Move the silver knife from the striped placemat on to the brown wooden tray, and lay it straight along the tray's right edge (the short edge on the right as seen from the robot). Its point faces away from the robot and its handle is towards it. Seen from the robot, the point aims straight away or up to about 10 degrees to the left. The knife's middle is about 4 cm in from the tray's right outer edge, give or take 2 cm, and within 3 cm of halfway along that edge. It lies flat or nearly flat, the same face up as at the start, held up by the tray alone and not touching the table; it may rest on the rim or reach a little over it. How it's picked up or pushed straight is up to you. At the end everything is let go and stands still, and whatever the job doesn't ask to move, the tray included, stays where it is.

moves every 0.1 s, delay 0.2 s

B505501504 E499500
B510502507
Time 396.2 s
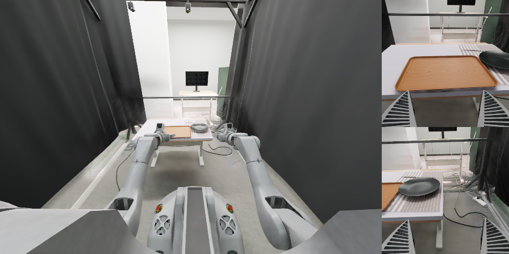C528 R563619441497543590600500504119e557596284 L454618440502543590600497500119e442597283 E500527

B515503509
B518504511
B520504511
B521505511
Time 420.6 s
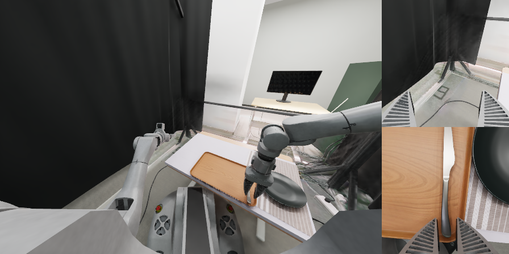C527 R577638330501600500591499459040e634515281 L454618440502543590600497500119e442596283 E500527

R507465519500490501540
R509473520500490500540e493477509
R509481519501491500525e491477512
R505490511500495499510
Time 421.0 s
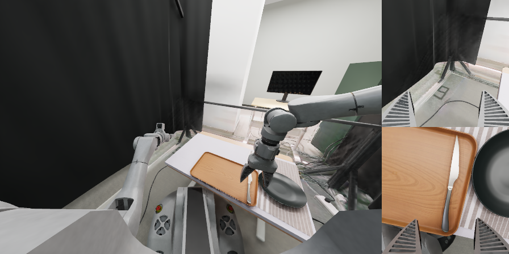C527 R579624336500600500596500471102e633509280 L454618440502543590600497500119e442596283 E500527

R502496504
hold
hold
hold
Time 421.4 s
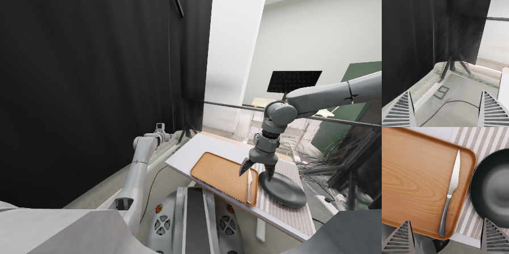C527 R582621340502600501597499477118e631503283 L454618440502543590600497500119e442596283 E500527

hold
hold
hold
hold
hold
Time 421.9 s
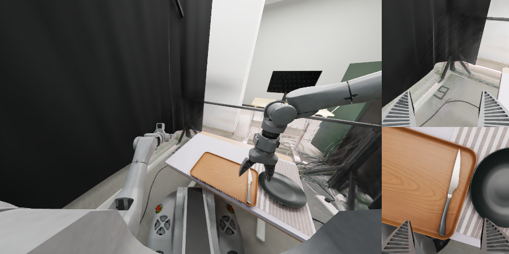C527 R581621340501600500597499477118e631503283 L454618440502543590600497500119e442596283 E500527

hold
hold
hold
hold
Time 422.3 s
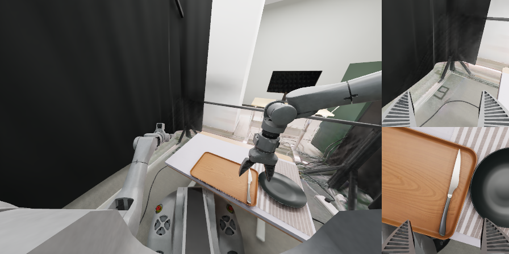C527 R581621340501600500597499477118e631503283 L454618440502543590600497500119e442596283 E500527

hold
hold
hold
hold
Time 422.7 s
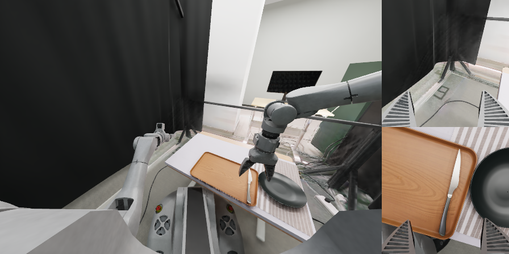C527 R581621340501600500597499477118e631503283 L454618440502543590600497500119e442596283 E500527

hold
hold
hold
hold
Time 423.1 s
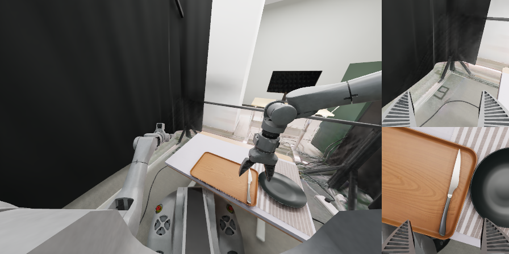C527 R581621340501600500597499477118e631503283 L454618440502543590600497500119e442596283 E500527

done
